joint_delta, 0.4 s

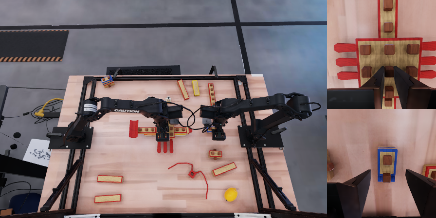R joints -10 80 45 -55 0 -7, 36 -257 60, 0 -1 -100, 100 -6 0, 49. L joints 4 123 106 -62 2 4, 23 6 95, -1 -18 -98, -100 0 1, 13. Camera -301 15 1024, 42 0 -91, -1 -100 0

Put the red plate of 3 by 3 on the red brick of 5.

L499511495501498496487
